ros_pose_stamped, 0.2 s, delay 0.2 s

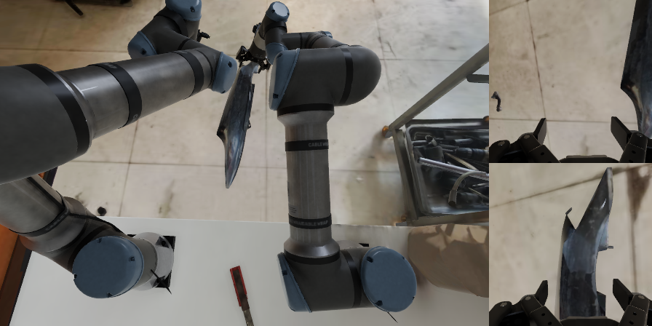R 803 13 111, 3 30 -95, -11 -95 -30, 88. L 550 248 343, 4 31 -95, -12 -94 -31, 87. Camera 56 4 1019, 31 2 -95, 4 -100 0
right_pose: {position: {x: 0.8034, y: 0.0135, z: 0.1115}, orientation: {x: -0.986, y: 0.055, z: -0.007, w: 0.154}}
right_gripper: {position: 0.0876}
left_pose: {position: {x: 0.5504, y: 0.2477, z: 0.3426}, orientation: {x: -0.985, y: 0.061, z: -0.009, w: 0.158}}
left_gripper: {position: 0.0872}

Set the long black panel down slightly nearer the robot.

right_pose: {position: {x: 0.8075, y: 0.0150, z: 0.1044}, orientation: {x: -0.986, y: 0.055, z: -0.006, w: 0.157}}
right_gripper: {position: 0.0875}
left_pose: {position: {x: 0.5505, y: 0.2478, z: 0.3427}, orientation: {x: -0.985, y: 0.061, z: -0.009, w: 0.159}}
left_gripper: {position: 0.0873}
